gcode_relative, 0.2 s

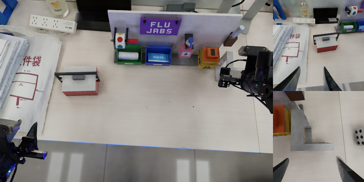R 442 -311 106, 49 -3 -87, -5 -100 0, 87. L 236 295 206, 86 -8 -50, -9 -100 1, 40. Camera 162 13 759, 31 1 -95, 5 -100 1

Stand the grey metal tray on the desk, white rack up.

T1 G91 G1 X5.7 Y0.1 Z-8.1 A0.0 B0.0 C0.0 S87.5
T2 G91 G1 X0.0 Y0.0 Z0.0 A0.0 B0.0 C0.0 S39.8
